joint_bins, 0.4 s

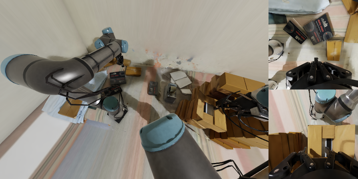R joints 53 -119 113 -84 -87 -40, 310 -358 305, 2 4 -100, -5 100 4, 76. L joints 104 -105 112 -101 -104 84, 367 468 276, 12 -23 -97, 94 35 4, 1. Camera -124 2 760, 50 33 -80, 55 -84 0

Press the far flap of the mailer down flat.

169 128 119 129 107 170 174 128 128 128 128 128 128 1
